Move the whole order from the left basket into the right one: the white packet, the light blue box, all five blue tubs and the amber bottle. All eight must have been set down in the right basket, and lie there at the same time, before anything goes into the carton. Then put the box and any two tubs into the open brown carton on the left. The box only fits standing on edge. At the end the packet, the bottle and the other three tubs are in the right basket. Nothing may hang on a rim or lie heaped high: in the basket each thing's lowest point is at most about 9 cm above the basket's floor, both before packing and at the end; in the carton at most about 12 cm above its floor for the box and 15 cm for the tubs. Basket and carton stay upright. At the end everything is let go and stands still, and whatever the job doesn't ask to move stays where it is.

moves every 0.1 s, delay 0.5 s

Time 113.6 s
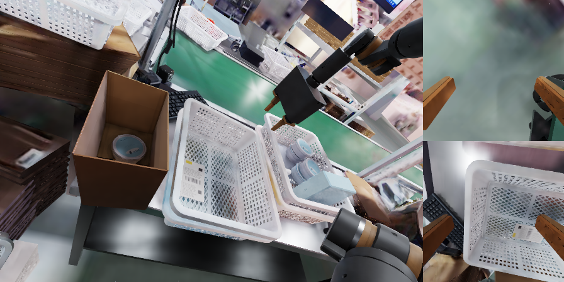C537 R591566380498599513518513402073e579464301 L427733166486598516575499566072e477622101 E451554

R561503523498503499500
R560503522498503500500
R559503523499503499500
R547503518499503499500
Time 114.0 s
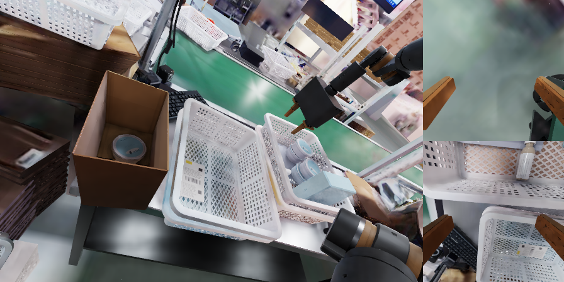C537 R617567391499599511514511402073e594467315 L427733166486598516575499566072e477622101 E451554

R536501514
R518501507
R505501501
hold
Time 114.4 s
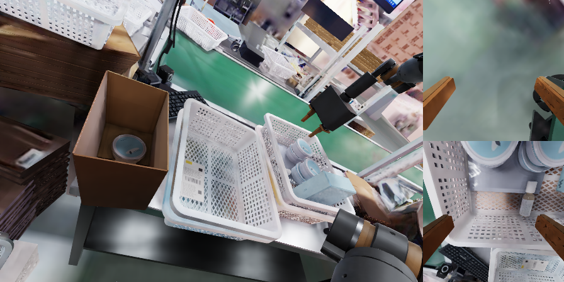C537 R643568401500600508510508401073e609475328 L427733166486598516575499566072e477622101 E451554

hold
hold
R496514499
R493529498
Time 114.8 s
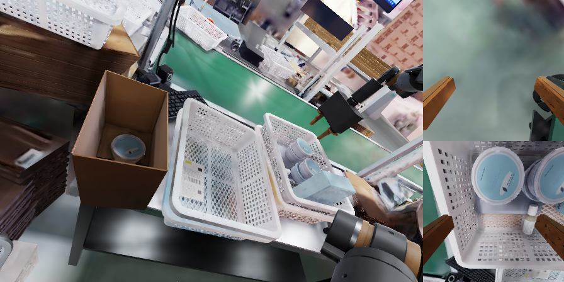C537 R656569406501600507507507400073e618482334 L427733166487598516575499566072e477622101 E451554

R492537496
R492541496499499500500
R495537497
R499532499
R503524501
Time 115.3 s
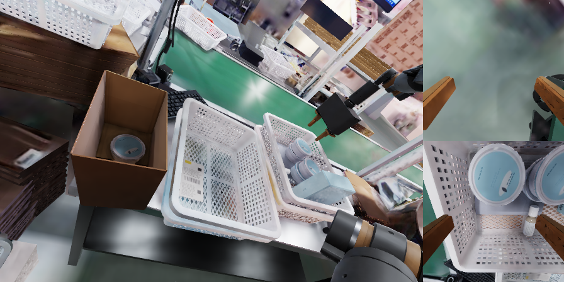C537 R655573406501600507507507400073e618483335 L427733166486598516575499566072e477622101 E451554

R506519500
R510511500
R512504501
R507502501
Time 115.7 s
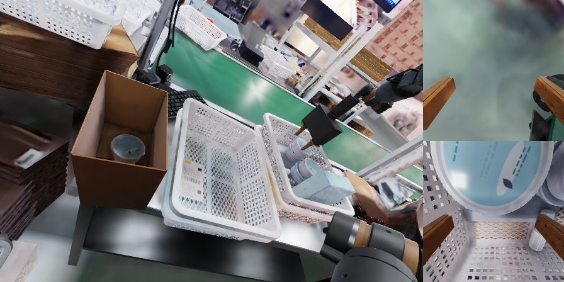C537 R652587405501600506508506401073e617485337 L427733166486598516575499566072e477622101 E451554

hold
R500500500500500500486
R500500500500500500486
R500500500500500500493
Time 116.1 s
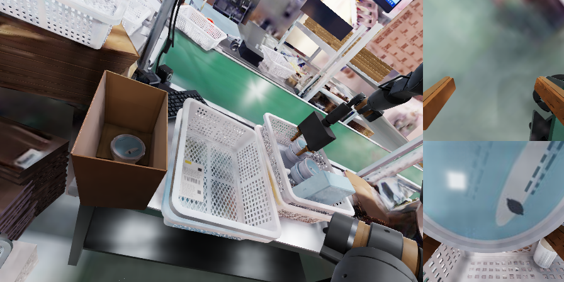C537 R655596405501600506509506401073e620489340 L427733166486598516575499566072e477622101 E451554

hold
hold
hold
hold
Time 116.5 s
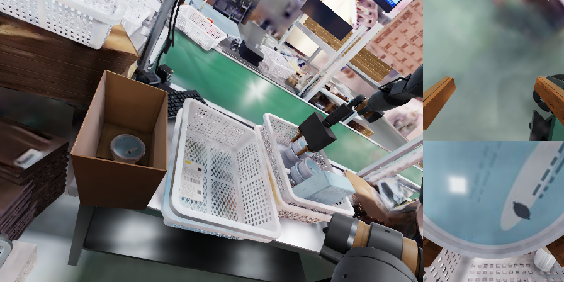C537 R656596406501600506509506401064e621490341 L427733166486598516575499566072e477622101 E451554

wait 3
R504499499500498500512
R507499499500497500512
R509500500500498500505
R510501501
R506501501
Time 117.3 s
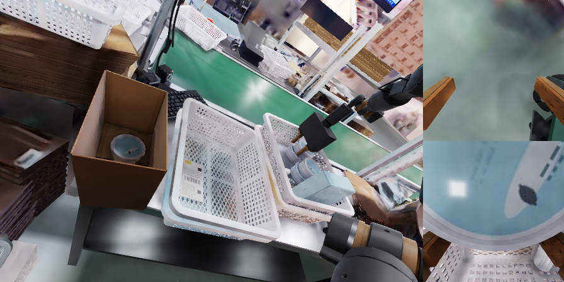C537 R656596406501600506509506401060e621490341 L427733166486598516575499566072e477622101 E451554

hold
R500500500500500500487
R500499500500500500487
R500499500500500500493
